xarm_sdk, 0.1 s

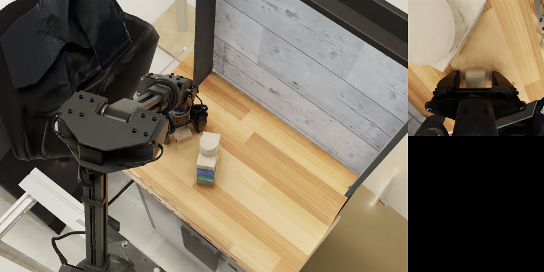R 290 87 16, 0 -1 -100, -86 52 0, 51. Camera 11 -162 882, 31 22 -92, 58 -81 0
arm.set_servo_cartesian([290.4, 87.2, 15.8, -179.9, -0.4, -121.1])
arm.set_gripper_position(839)

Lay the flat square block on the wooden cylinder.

arm.set_servo_cartesian([291.0, 86.2, 14.5, -179.5, -0.4, -121.5])
arm.set_gripper_position(147)
